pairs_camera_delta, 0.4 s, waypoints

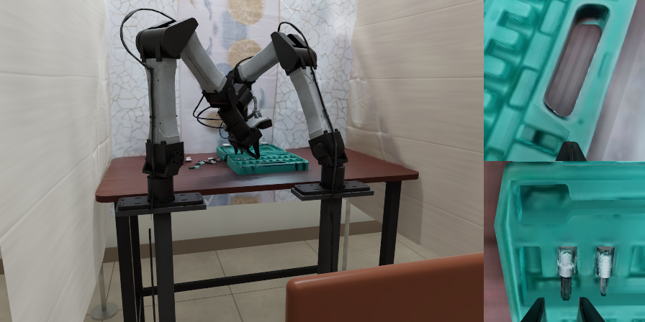R -11 -38 1255, -2 98 22, 97 -4 24, 18. L 46 -20 1152, 49 71 51, 58 17 -80, 0. Camera 291, 0 -98 -21

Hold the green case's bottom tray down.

R: position x=+3 y=+2 z=-4 rotation rx=-0.9 ry=+0.2 rz=-0.9 grip=-1 | L: position x=+2 y=+1 z=-1 rotation rx=-0.1 ry=+0.5 rz=+0.0
